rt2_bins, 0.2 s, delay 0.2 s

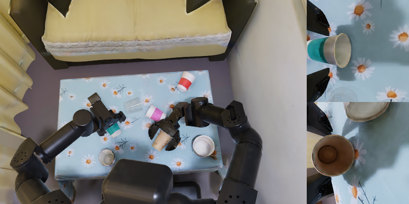R 293 -58 21, -51 45 -73, -65 -76 0, 82. L 401 161 21, -4 -3 -100, 53 -85 0, 82. Camera 73 -36 1298, 33 -1 -94, -7 -100 -1

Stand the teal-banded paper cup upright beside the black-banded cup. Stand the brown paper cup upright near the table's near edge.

0 128 128 128 128 128 129 56 128 128 128 128 128 129 62
